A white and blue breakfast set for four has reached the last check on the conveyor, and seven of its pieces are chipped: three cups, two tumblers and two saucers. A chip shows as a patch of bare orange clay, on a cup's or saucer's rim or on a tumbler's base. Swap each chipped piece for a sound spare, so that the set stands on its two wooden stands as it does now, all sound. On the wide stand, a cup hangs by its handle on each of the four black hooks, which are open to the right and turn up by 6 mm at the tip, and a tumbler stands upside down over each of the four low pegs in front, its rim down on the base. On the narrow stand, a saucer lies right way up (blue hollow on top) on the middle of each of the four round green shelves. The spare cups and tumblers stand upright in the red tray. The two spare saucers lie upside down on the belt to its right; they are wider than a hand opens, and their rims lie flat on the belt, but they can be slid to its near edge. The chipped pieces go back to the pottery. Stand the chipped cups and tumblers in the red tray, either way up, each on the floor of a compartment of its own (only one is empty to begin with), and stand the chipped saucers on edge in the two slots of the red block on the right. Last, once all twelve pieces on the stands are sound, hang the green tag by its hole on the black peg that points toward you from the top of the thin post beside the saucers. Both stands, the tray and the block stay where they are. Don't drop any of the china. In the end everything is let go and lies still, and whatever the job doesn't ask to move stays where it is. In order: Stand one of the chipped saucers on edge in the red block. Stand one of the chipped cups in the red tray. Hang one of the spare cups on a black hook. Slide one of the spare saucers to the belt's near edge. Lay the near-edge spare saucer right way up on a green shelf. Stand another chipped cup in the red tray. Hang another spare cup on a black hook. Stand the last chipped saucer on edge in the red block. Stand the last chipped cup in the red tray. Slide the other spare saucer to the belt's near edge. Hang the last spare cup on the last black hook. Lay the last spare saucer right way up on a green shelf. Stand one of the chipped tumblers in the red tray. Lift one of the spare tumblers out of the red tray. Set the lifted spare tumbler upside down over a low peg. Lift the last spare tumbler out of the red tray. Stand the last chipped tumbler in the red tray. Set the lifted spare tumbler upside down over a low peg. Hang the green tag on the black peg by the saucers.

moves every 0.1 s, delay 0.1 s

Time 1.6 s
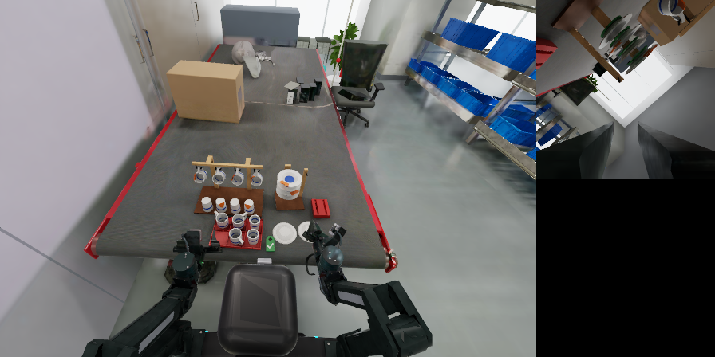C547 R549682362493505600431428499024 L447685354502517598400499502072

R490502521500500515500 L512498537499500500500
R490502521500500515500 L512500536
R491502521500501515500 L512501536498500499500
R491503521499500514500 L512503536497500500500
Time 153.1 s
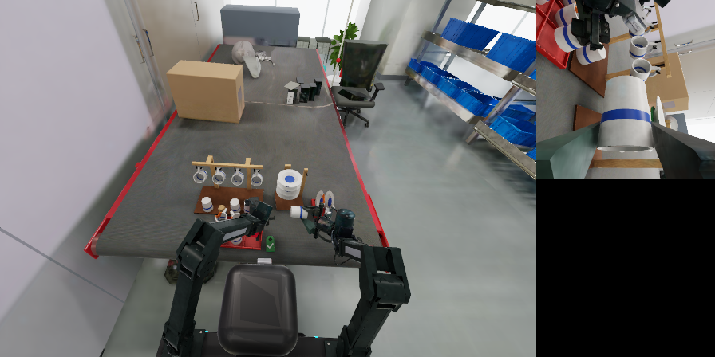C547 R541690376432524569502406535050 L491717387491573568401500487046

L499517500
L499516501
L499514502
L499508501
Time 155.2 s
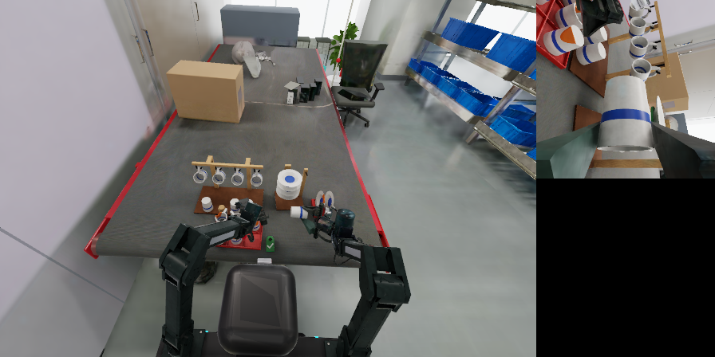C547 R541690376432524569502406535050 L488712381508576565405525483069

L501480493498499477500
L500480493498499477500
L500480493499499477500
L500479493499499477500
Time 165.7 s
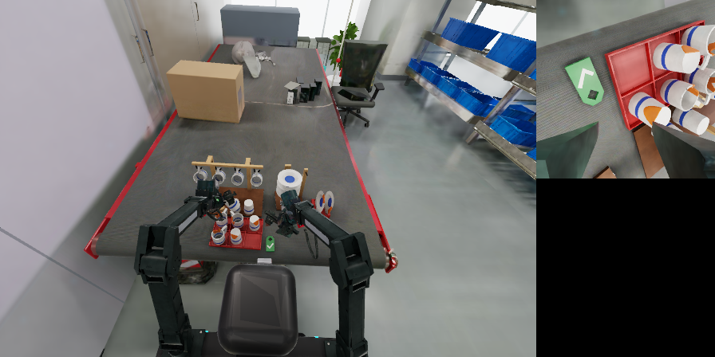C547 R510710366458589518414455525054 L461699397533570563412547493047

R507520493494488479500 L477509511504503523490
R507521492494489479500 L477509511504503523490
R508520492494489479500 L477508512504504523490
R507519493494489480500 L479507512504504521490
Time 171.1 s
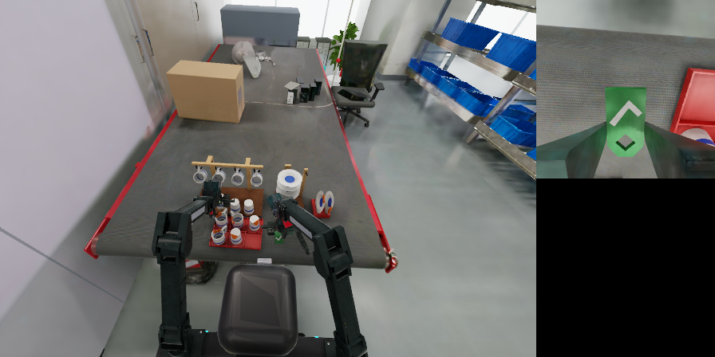C547 R521721367496599516400497495037 L447715411503573568400501504046

R516477527522494507490 L500506499
R516477528522494507490 L500511499
R515476527522493507490 L500516500
R514475527523493508490 L500517500
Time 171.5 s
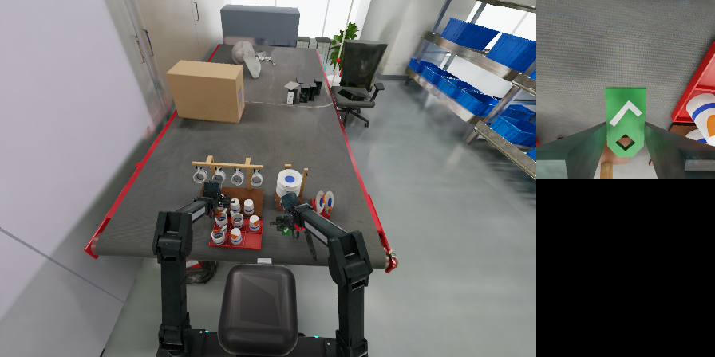C547 R528715375488591539401492488037 L447717411503573568400501504046

R514473527523492508490 L500515500
R514472527523492508490 L500513500
R514472527523493507490 L500508500
R514472526524493507490 L500503500
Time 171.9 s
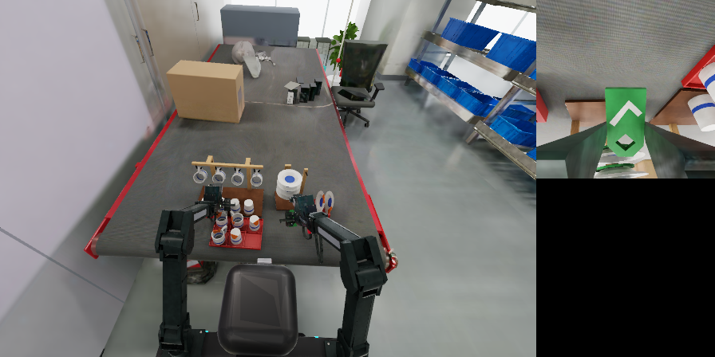C547 R537709384477575562403489478037 L447722411503573568400501504046

R514471525524492507490 L500501501500500500514
R515470525524492507490 L500501500500500500513
R514469525524492507490 L500501500500500500510
R514470524524492506490
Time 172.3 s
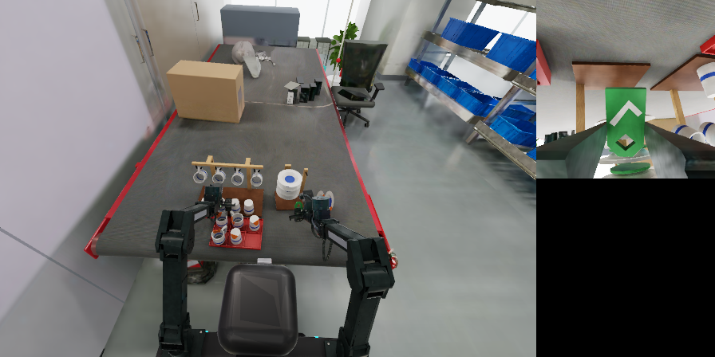C547 R544702393468555577406489469037 L447722411503573568400501504058

R514472523523492506490 L500494496
R515471522523492506490 L500486493
R515470521524492506490 L499476486
R515470521524492506490 L498469482
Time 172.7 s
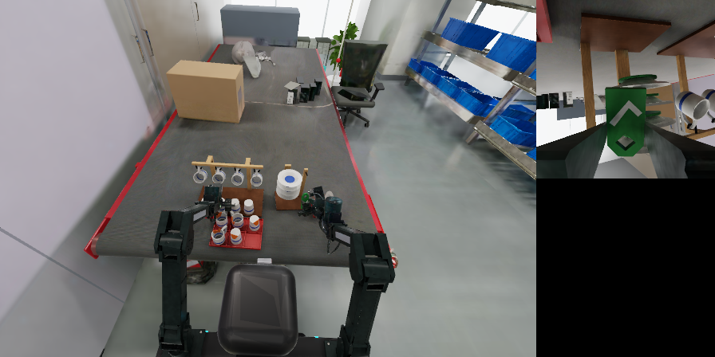C547 R550697400460535585408491461037 L447720410503574568400501504058

R512471518521493505490 L497470475
R509473514518494504490 L496473471
R506476511515494504490 L496475471
R503481512513495503490 L496475472
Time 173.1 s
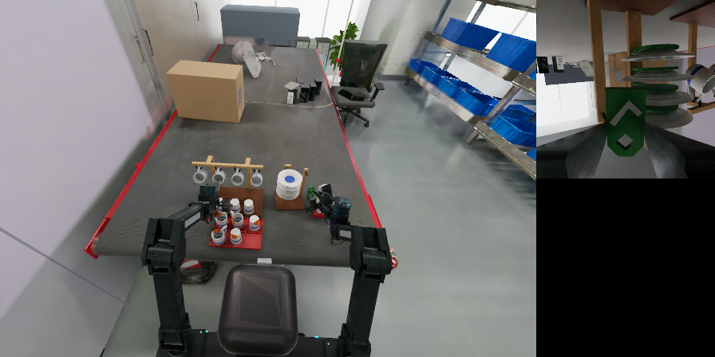C547 R556691407453512588412496453037 L446708399503573568400500504058

R500484514510496502490 L497475472
R498486513508496502490 L497477475
R498488508506497502490 L499485483
R495491510504498501490 L499488486
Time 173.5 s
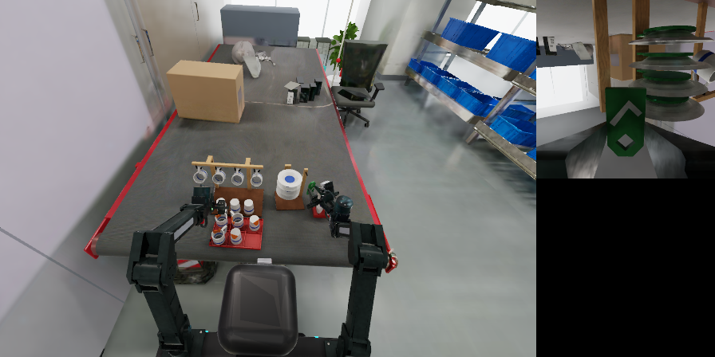C547 R557688411451503587413498451037 L444700391503573569400500504058

R493492513503499500490 L499489485
R491494514 L499488486
R492496512 L500489489
R495497510 L500492491
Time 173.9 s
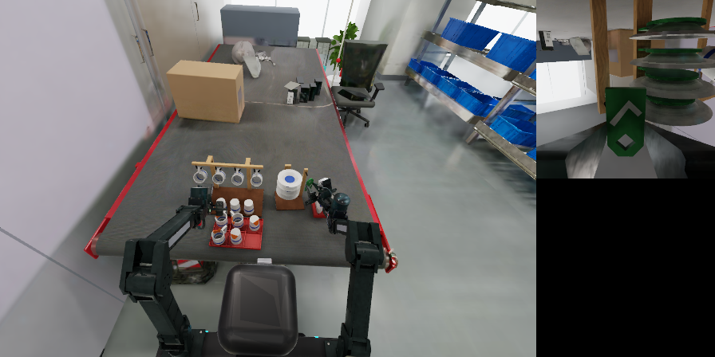C547 R554688416450501587413499450037 L443697387502573568400500504058

R497495506 L501494493
R498496506 L501495494
R498496507 L501494493
R498497508 L501492493
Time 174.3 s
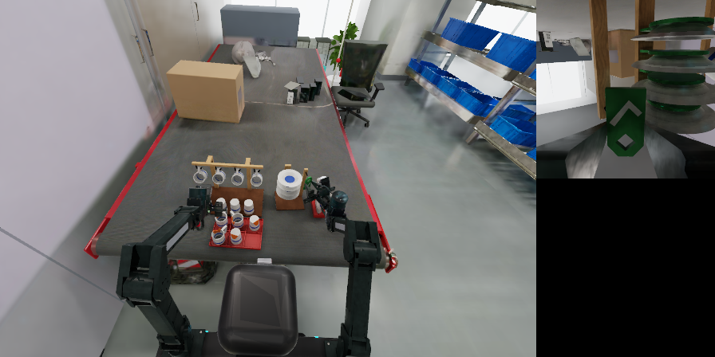C547 R554688419451501587413499451037 L443695385502573568400500504058

R498497508 L501492493
R498496505 L501495494
R499495502 L501497496
R499494501 L501498498
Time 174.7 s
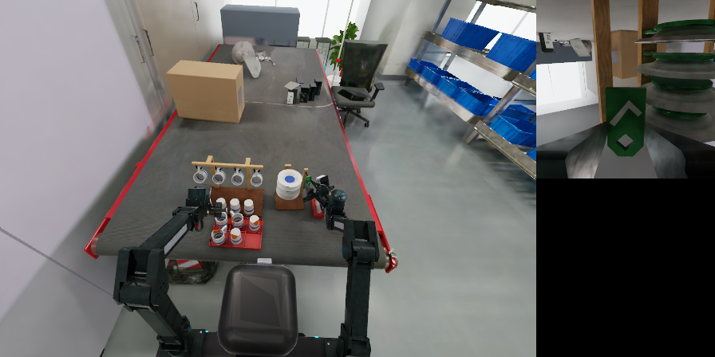C547 R554689421451502587413499451037 L443694384502573568400500504058

R499494501 L501497498
R499494501 L501497498
R499494501 L501498499
R499496500
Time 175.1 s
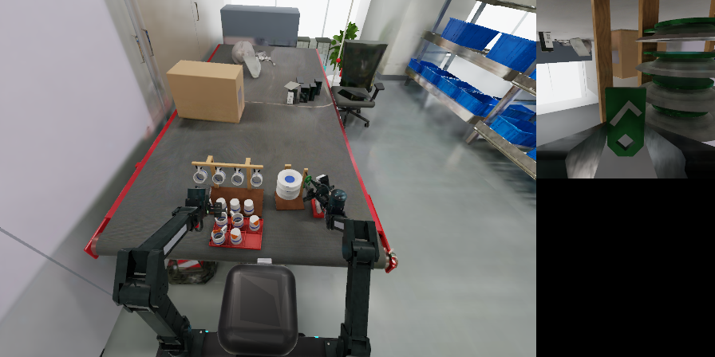C547 R554688421451501587413499451037 L443693383503573568400500504058

R499497500
R499498500
R499498500
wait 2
R500500502
R500501505
R500502505
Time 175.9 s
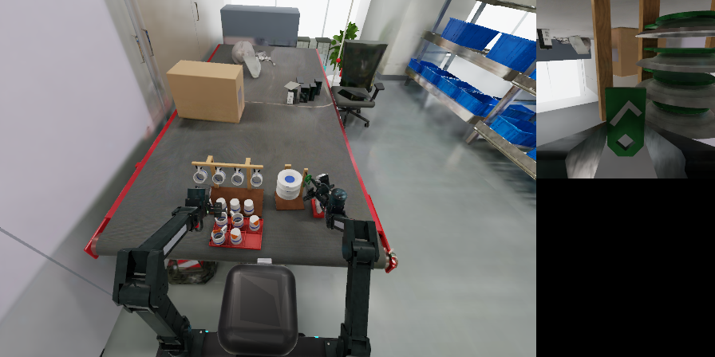C547 R553687422450500587413500450037 L443693383503573568400500504058

R500506505498500499490
R500505507
R500504505
R500505501
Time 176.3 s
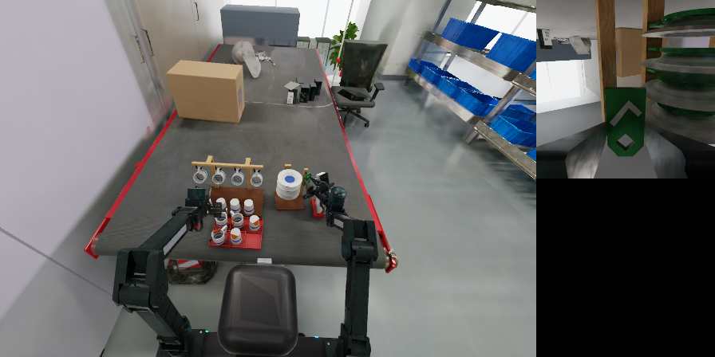C547 R554687424450501587413500450037 L443693383503573568400500504058

R500504500
R499503500
R500503500
R500503500
R500503500
hold
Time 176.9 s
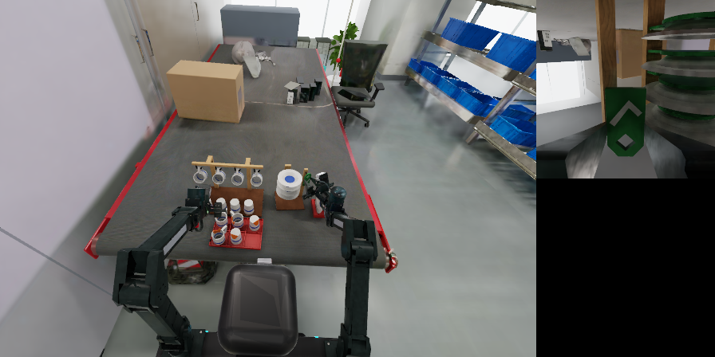C547 R553688424450502587413500450037 L443693383503573568400500504058

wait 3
R500501503
R499502505
R499502507
R499501508
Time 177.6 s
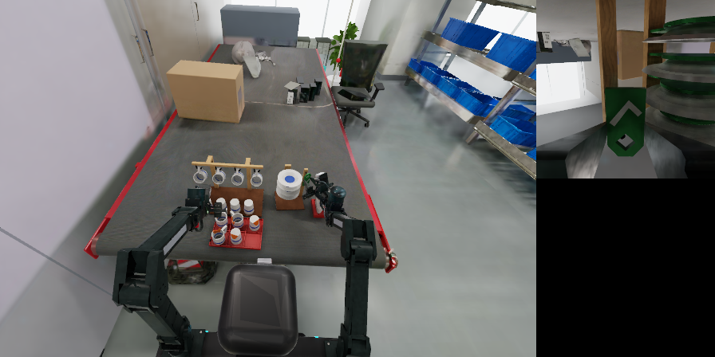C547 R553689425450502587413499450037 L443693383503573568400500504058

R500500506
R501501506
R500501507
R500501506
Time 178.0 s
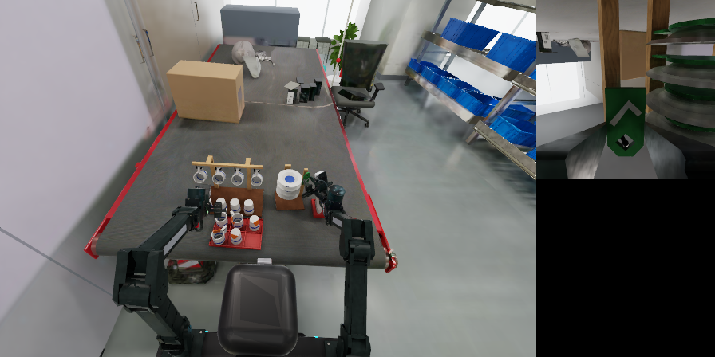C547 R553690428450502586414499450037 L443693383503573568400500504058

R500500506
R500500507
R500500506
R501503505
